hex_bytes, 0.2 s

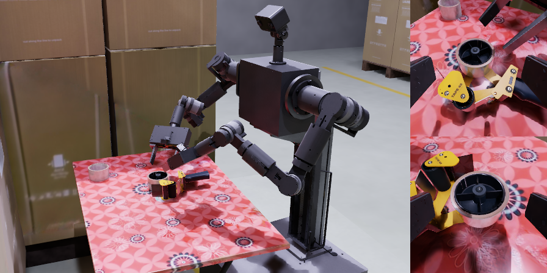R -173 752 1756, -25 64 -73, -93 5 36, 86. L -116 713 1647, -57 57 59, 70 -4 71, 85. Base. Camera 847, 0 34 94, 100 0 0

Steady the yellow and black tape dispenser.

done
